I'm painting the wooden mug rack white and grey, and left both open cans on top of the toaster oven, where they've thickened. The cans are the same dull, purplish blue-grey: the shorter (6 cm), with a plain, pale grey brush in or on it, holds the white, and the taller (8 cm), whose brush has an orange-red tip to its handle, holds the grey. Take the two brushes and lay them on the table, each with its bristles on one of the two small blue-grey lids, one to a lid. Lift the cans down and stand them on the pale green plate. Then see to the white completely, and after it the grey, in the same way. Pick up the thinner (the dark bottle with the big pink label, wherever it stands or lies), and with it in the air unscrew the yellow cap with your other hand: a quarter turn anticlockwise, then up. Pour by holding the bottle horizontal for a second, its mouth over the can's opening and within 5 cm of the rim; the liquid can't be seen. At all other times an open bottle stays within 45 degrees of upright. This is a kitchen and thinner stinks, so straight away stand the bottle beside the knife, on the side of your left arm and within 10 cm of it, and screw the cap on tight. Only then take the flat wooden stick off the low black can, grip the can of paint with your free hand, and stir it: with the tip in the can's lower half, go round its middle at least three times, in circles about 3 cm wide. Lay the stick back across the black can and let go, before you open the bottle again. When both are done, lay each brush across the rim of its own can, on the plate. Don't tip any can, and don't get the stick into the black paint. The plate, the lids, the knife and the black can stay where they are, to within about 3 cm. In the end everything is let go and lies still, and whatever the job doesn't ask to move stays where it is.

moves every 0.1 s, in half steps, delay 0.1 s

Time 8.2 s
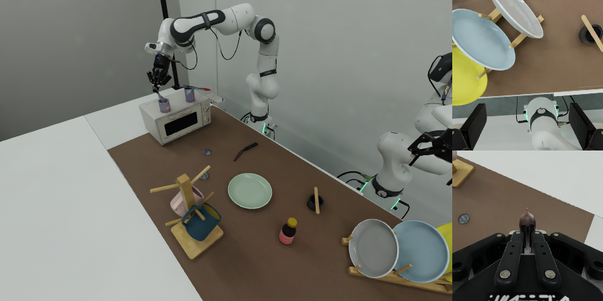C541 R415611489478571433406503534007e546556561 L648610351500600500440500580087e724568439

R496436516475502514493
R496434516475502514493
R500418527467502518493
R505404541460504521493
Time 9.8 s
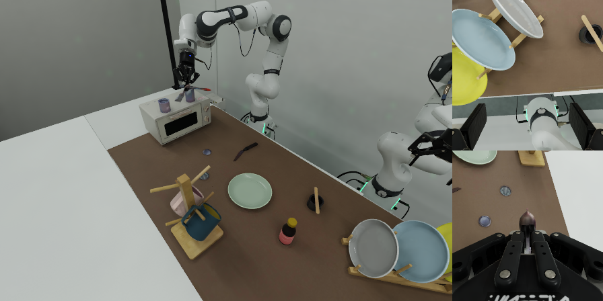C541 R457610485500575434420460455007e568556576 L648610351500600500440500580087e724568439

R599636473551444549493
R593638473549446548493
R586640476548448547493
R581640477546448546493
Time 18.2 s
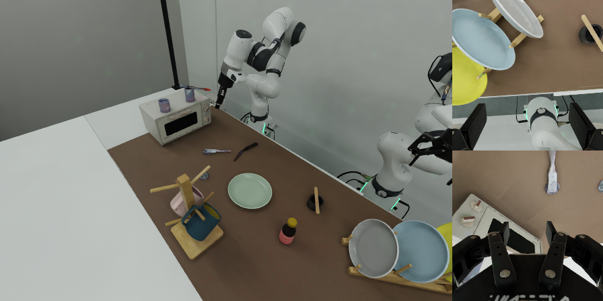C541 R490627489467594505491502400055e586562581 L648610351500600500440500580087e724568439

R423370614507512510500
R415416631507514510500
R413456642507514510500
R424506633509512509500
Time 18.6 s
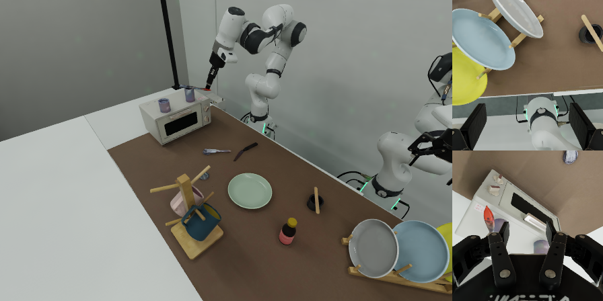C541 R478610505463592510482504402055e588563583 L648610351500600500440500580087e724568439

R439542619507510507500
R460556587505506506500
R473556565503500507500
R490536542503498507500
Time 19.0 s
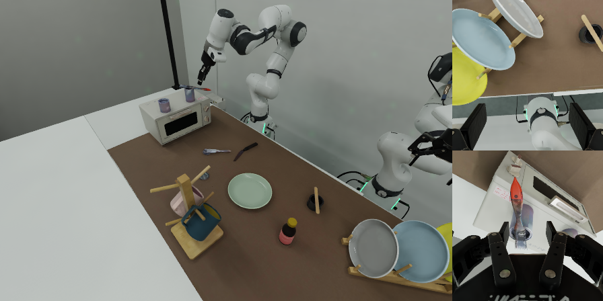C541 R468614521463591517473507404055e589563583 L648610351500600500440500580087e724568439

R498516526501496506500
R503504517499494504500
R502498511498494506500
R502498511498494506500
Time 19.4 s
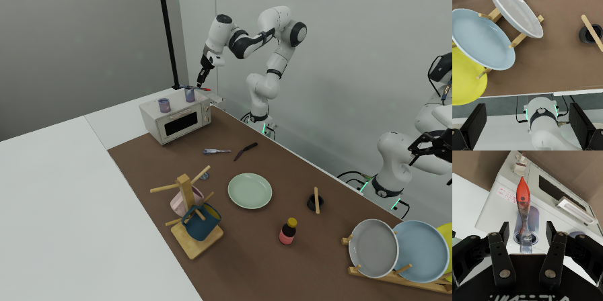C541 R467618524463591518473508404055e590563583 L648610351500600500440500580087e724568439

R502498511499494504500
R502500511
R502500511
R500500507
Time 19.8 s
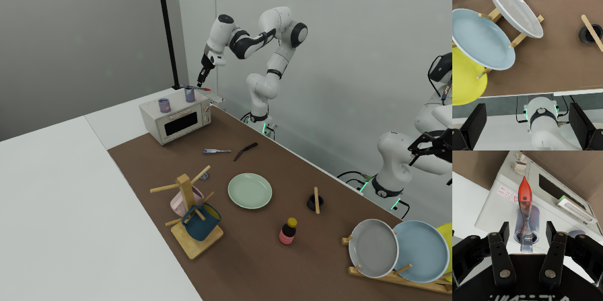C541 R467618525461590517474507404055e591564584 L648610351500600500440500580087e724568439

hold
hold
R497500498
R497500498
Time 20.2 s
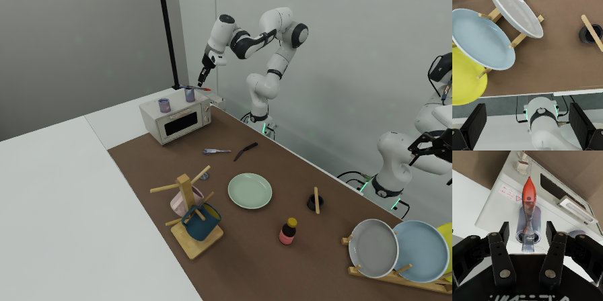C541 R467618526460590517475507403055e593565584 L648610351500600500440500580087e724568439

R497500498
R497500498
R497500498
R497500498
R497500498
R497500498
R490514500
R483528503504502501500
R478540504
R476550505
R480546503
R485540504
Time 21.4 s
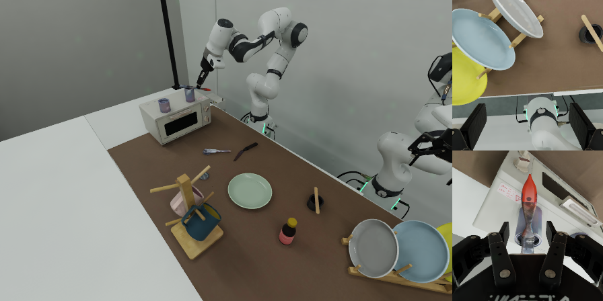C541 R464622526459590518476509403055e591564583 L648610351500600500440500580087e724568439

R490526503
R494514501
R498508499
R498504499
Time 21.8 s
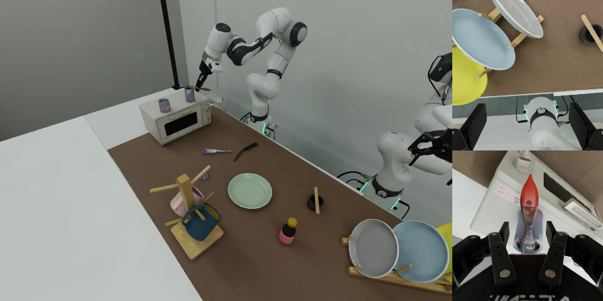C541 R463625527460590519476509403055e590564582 L648610351500600500440500580087e724568439

R500504497
R500504497
R500504497
R500504497
R500504497
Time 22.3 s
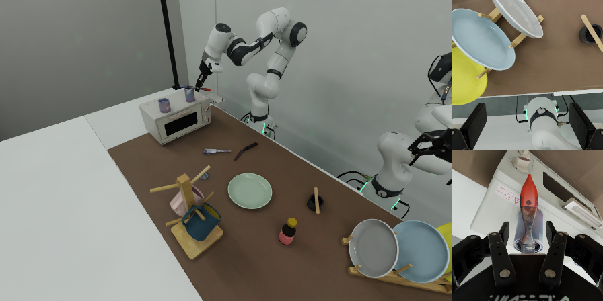C541 R463626527460590519475509404055e590563582 L648610351500600500440500580087e724568439

hold
hold
hold
hold
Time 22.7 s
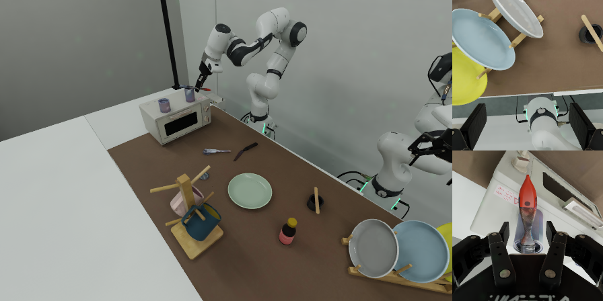C541 R463626527460590519474509404055e590563582 L648610351500600500440500580087e724568439

hold
R501498498501498498460
R501498498501498498460
R501498498501498498460
R501498498501498498463
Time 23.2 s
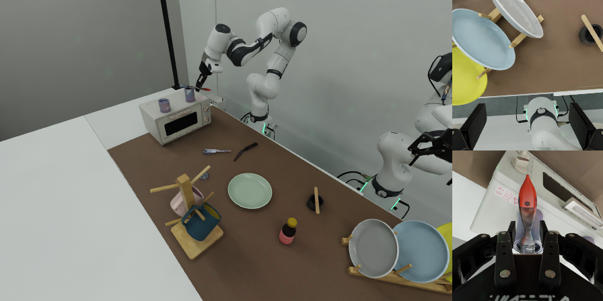C541 R463626527460590519474509404029e590563582 L648610351500600500440500580087e724568439

R501498498501498498479
R500498500501498498488
R500498500501500498493
R500498500501500498493
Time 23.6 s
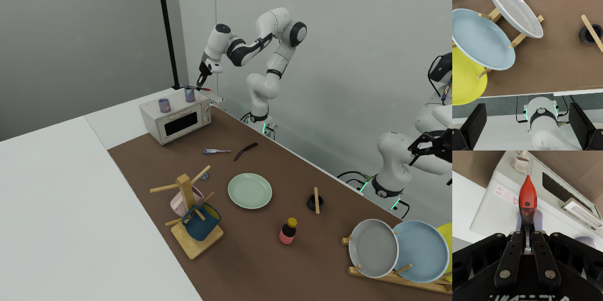C541 R463626527460590519474509404007e590563582 L648610351500600500440500580087e724568439

R500498500501500498493
hold
hold
hold
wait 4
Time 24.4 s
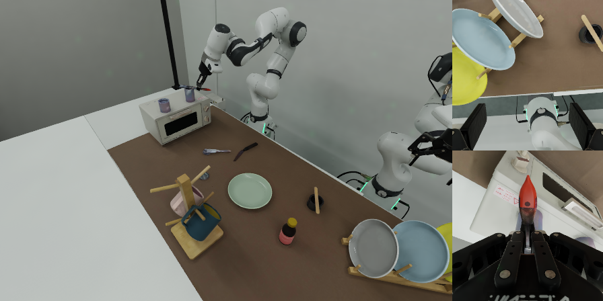C541 R463626527460590519474509404007e589563582 L648610351500600500440500580087e724568439

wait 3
R502478501
R502456501
R511456471497496500493
R523466440496490499493
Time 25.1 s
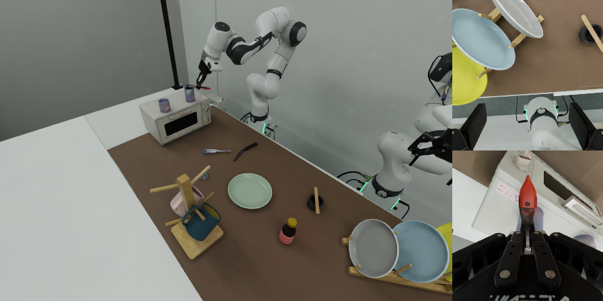C541 R462623527460590520475510404007e589563582 L648610351500600500440500580087e724568439

R541516399494486498493
R552562370494482495493
R556596353494482495493
R554618347491484496493
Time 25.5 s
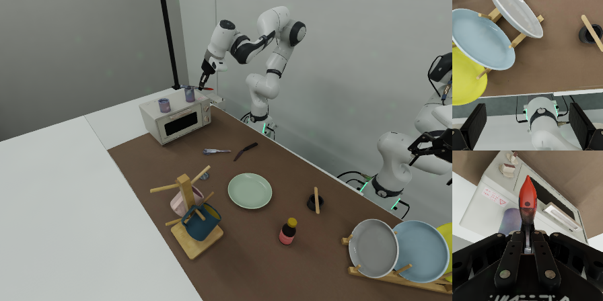C541 R468622514459590516484510402007e587562582 L648610351500600500440500580087e724568439

R554628347488484496493
R554628349488484496493
R556624351486484495493
R556622351486486495493
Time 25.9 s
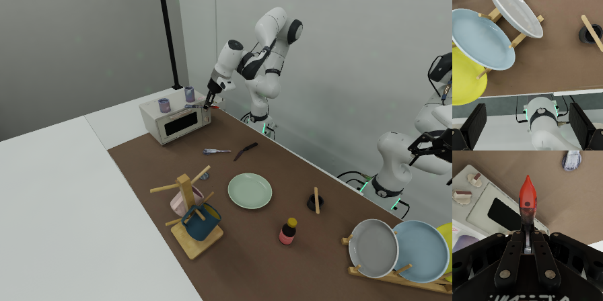C541 R476639491458590510496509400007e579559576 L648610351500600500440500580087e724568439

R556620351487486493493
R555620352489486495493
R552616350491486496493
R547612346490486497493
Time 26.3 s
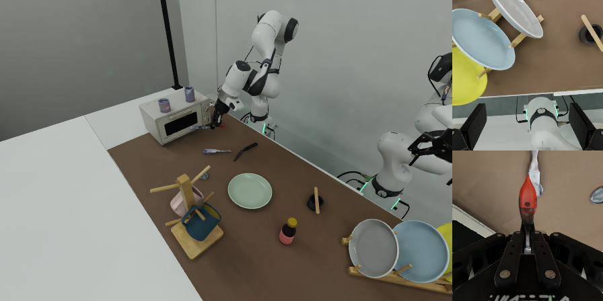C541 R485656469460592502507505400007e569556565 L648610351500600500440500580087e724568439

R545610342490484497493
R545610342491484496493
R540602356491486496493
R535592370491490496493
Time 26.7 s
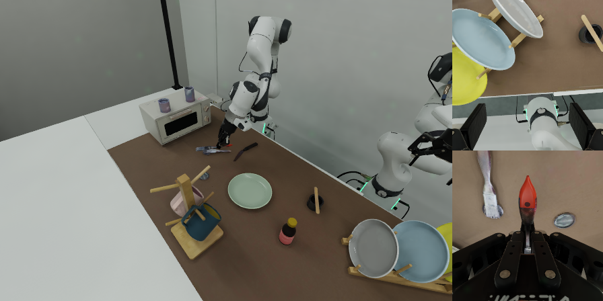C541 R493671448460592496518503402007e557557550 L648610351500600500440500580087e724568439

R523572396491494496493
R518554417491496496493
R509530447492500497493
R505512469493502500493
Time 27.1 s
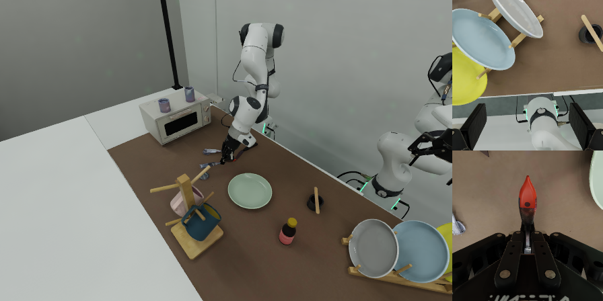C541 R497683434463592492524502403007e547561537 L648610351500600500440500580087e724568439

R502502484493504500493
R501496491493504500493
R502498494493504500493
R504498495493504500493
